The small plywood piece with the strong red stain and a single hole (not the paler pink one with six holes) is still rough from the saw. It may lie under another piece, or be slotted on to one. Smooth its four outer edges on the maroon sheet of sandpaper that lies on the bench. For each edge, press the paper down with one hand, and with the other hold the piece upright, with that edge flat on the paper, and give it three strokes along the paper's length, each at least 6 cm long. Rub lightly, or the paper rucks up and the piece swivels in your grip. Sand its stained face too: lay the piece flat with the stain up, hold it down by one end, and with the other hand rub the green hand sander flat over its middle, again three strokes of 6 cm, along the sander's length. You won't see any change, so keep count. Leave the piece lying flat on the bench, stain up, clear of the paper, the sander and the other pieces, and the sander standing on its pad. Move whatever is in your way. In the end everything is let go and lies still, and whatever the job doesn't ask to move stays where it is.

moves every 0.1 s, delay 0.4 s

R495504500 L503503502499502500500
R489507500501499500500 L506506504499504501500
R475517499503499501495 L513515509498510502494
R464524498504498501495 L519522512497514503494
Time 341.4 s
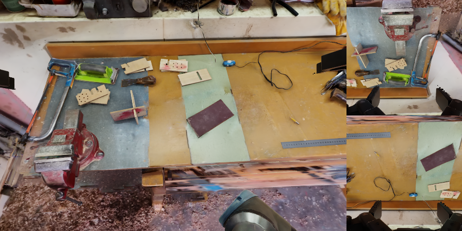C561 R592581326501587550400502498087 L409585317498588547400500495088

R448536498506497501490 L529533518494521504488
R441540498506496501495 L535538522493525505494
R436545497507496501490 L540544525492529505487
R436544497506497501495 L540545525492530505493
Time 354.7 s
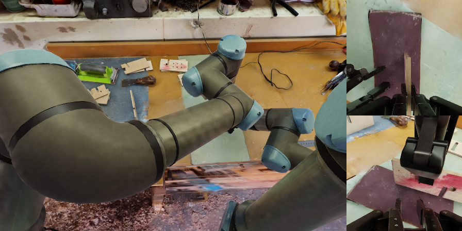C561 R553681350443570543560500580027 L550674362508600505446500584012

L498502499507500489500
L499501500511500483500
L498503498516500476500
L497504498519500472500
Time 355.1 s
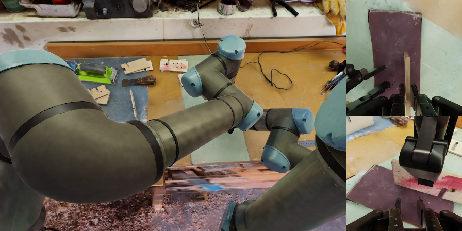C561 R553681350443570543560500580027 L550674362509599505446501584013

L496505497521500469500
L496505498521500468500
L496507497517500473500
L496506498514500477500
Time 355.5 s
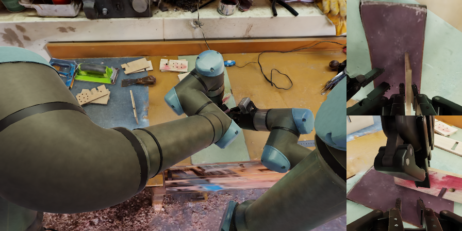C561 R553681350443570543560500580027 L549676361531593519446500584013

L498504499509500485500
L498503499507499490500
L499501500503499496500
hold
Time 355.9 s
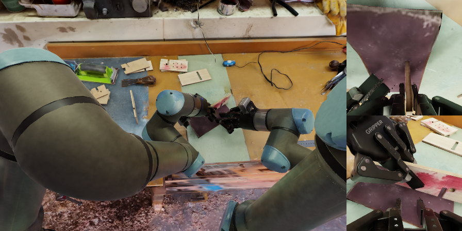C561 R553681350443570543560500580027 L548678361562568539446500584013

hold
hold
L501501499500500500487
L501500499500500500487
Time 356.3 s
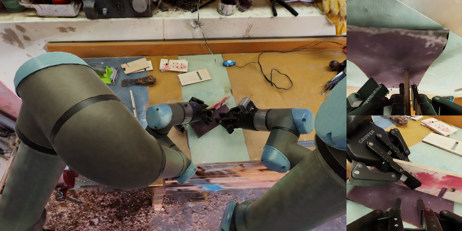C561 R553681350443570543560500580027 L547678360569557545446500584013

L501500500500500500488
L501500500500500500493
L501501500500500500493
L500502500500500500493
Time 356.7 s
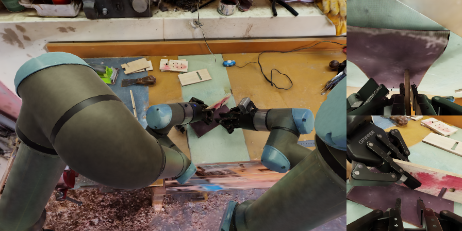C561 R553681350443570543560500580027 L547678360569557545446500584010

hold
hold
hold
hold
hold
